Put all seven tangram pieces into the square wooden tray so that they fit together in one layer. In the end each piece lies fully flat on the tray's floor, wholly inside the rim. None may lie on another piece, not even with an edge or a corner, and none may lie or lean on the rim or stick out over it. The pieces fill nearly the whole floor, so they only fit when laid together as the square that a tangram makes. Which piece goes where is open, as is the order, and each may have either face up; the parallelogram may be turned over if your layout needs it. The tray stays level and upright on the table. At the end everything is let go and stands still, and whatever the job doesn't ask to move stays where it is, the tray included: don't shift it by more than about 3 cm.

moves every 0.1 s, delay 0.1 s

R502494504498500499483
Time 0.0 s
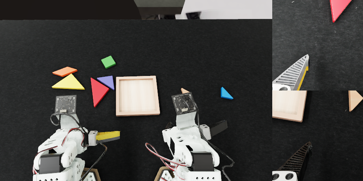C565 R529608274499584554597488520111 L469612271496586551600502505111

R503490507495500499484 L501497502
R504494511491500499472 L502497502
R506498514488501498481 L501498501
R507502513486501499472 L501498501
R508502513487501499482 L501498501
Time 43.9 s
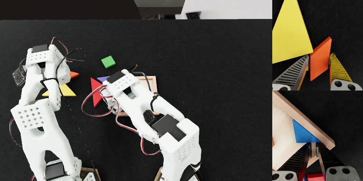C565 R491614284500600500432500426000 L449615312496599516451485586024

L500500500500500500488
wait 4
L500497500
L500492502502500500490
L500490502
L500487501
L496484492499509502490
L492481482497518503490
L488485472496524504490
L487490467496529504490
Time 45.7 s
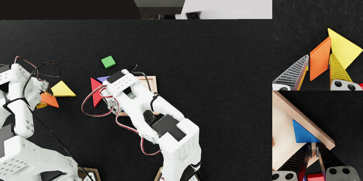C565 R491614284500600500432500426000 L443609287498600505532496595024

L499513483499513500490
L500512491499506500490
L500510496
L500505499
L500502499
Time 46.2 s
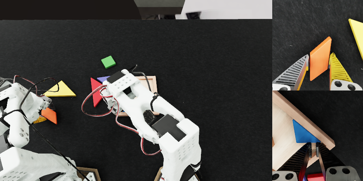C565 R491614284500600500432500426000 L443614281499600503548498588024

hold
hold
hold
hold
L499499500500500500514
L499499500500500500507
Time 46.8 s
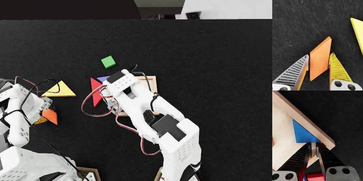C565 R491614284500600500432500426000 L443615280499600503548498588024

hold
hold
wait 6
R499498500 L500499499
R499496500 L499497497
R500494500 L498494499
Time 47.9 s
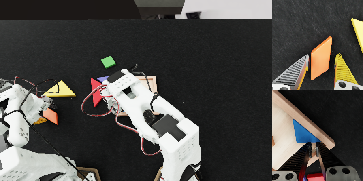C565 R491614284500600500432500426000 L443615280498600503548498588031

R500493500 L498491502502500501500
R513485509501508501500 L501494503505500503500
R526478517502516502500 L503496505508499505500
R542480519501524501500 L504499502507499504500
R552486517500529501500 L503500501506499504500
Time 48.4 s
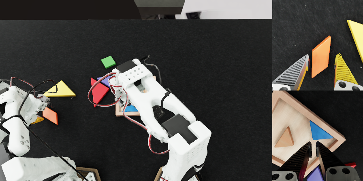C565 R498607287500600500423500437000 L442612280494599509548495588031

R556489512501530501500 L502500500503499502500
R556491507501530501500
R555493502502530501500
R555495499503530500500
R541504497503523500500
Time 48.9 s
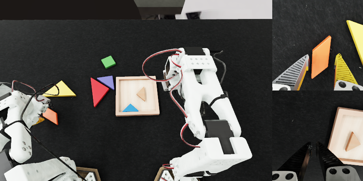C565 R526602293499600504401500485000 L442612280491599513547493588031

R527511494502515500500
R512508496501507500500
R504502499
hold
hold
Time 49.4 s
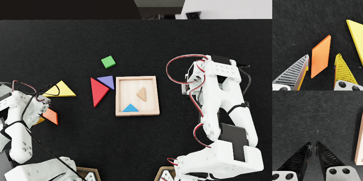C565 R535604291500600505400500503000 L442612280491599513547493588031

L501503500499500500500
L501505500499500499500
L501507499
L501508499
L501508499
L501506499
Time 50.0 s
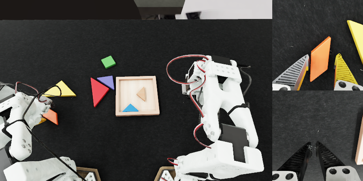C565 R536604291500600505400500503000 L442614281491599513547492588031

L501503499
L501502499
L500502500
hold
hold
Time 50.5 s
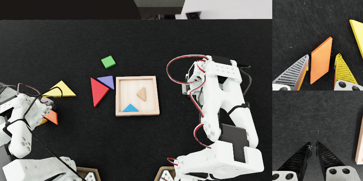C565 R536604291500600505400500503000 L443616281491599513547493588031

hold
hold
L500500500500500500480
L500500500500501500480
L500500500500500500487
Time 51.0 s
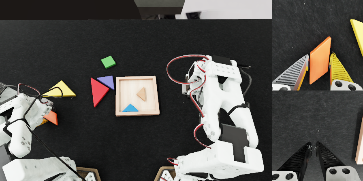C565 R536604291500600505400500503000 L443616280492599513547493588024

L500500500500500500488
L500500500500500500488
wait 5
L499497501
L499495502501500501490
L499493502
L499492501
L508488510500506500490
L517486519499512499490
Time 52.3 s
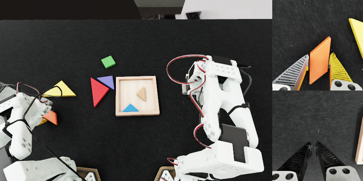C565 R536604291500600505400500503000 L444614281492599512549493587024

L529487528500518500490
L538490533501521500490
L545492531501522500490
L549493527500523500490
L554495521500523500490
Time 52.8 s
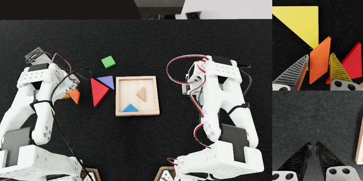C565 R536604291500600505400500503000 L462609296497599515576492565024

L556496517501522500490
L560498510501522500490
L563499504500522500490
L565500496500523500490
L566501491501523499490
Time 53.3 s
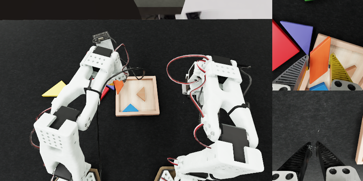C565 R536604291500600505400500503000 L493608303504599514596492528024

L550506490502517499490
L534510493502511498490
L515506497501504499490
L504500500
L499499502
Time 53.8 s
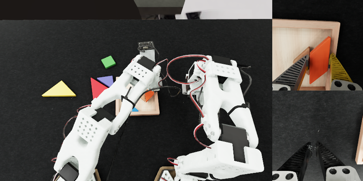C565 R536604291500600505400500503000 L512612298507599512600492505023

L499497502
L499498501
L499498502
hold
hold
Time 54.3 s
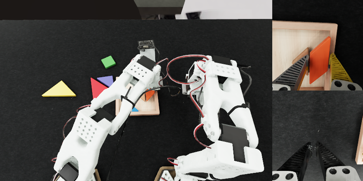C565 R536604291500600505400500503000 L512612299508599513599491505023

L497501500499500501490
L495502501
L495502502499501501490
L497503501
L498504501
L498503500
L498502501
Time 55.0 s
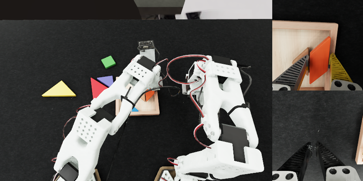C565 R536604291500600505400500503000 L512612299508599513600491505023

L498502501
L498501501
hold
hold
hold
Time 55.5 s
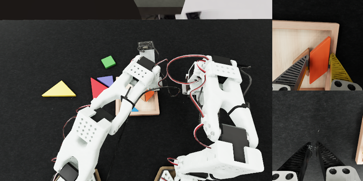C565 R536604291500600505400500503000 L512612299508599513600492505023

hold
hold
L500500500500500500514
L500501500500500500505
hold
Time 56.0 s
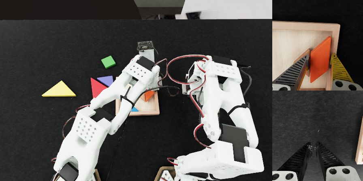C565 R536604291500600505400500503000 L512612299508599513600492505028

hold
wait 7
L500496501
L501492501501500499500
L501491501
L500490500
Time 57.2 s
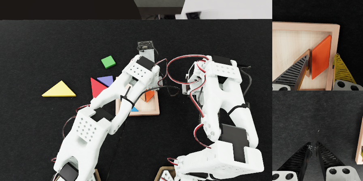C565 R536604291500600506400500503000 L512612299508599513600492505029

L484487508500488499511
L468484516498476499511
L448489518496465500519
L439494516495460500514
L434498511495458499509
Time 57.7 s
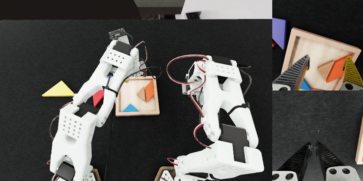C565 R536604291500600506400500503000 L496607305504599512591491540045

L435499506497459499500
L436501498497459499500
L437502493497458499500
L440505485496459498500
L441507480496459498500
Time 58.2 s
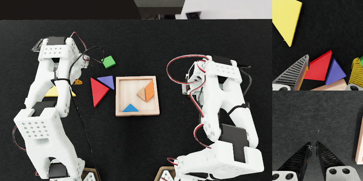C565 R536604291500600506400500503000 L462608304499600504537497593050

L458513481496469498500
L474517485497479499500
L490511492498490499500
L497502498500497500500
hold
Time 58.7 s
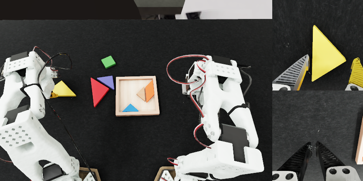C565 R536604291500600506400500503000 L446613298501600499497501600050

hold
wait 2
L503501501500500500500
L506503502500502500500
L505502501
L502504501
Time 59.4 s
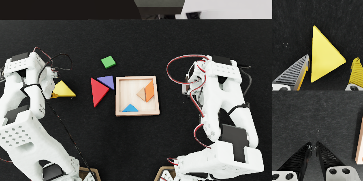C565 R536604291500600506400500503000 L446613298500600500496500600050

L502507500
L502508499
L502505500
L502503500
L502502500
